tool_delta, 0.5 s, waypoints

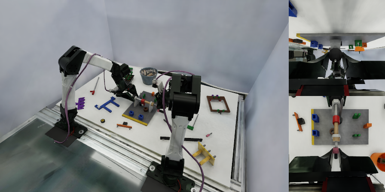R 80 617 661, -66 65 36, 47 -1 88, 18. L -74 624 747, 46 85 -25, 48 0 88, 46. Camera 692, -1 63 77, 100 1 0

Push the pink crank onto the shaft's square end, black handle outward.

R505501505499500500482 L500501499500500500455
